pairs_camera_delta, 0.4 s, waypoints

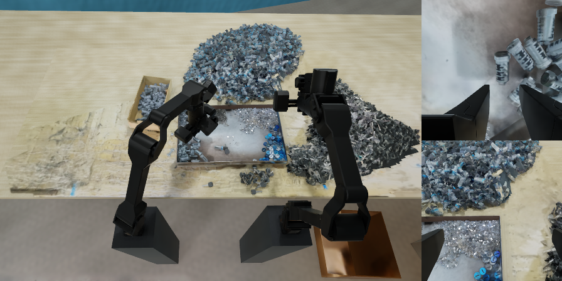R 284 -144 807, 0 -36 93, 100 -1 0, 86. L -61 -32 994, -5 53 85, -61 66 -44, 23. Camera 906, 2 -50 -87

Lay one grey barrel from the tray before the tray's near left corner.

R: position x=+0 y=+0 z=+0 | L: position x=-5 y=+23 z=+36 rotation rx=+0.0 ry=-0.3 rz=-0.5 grip=+1
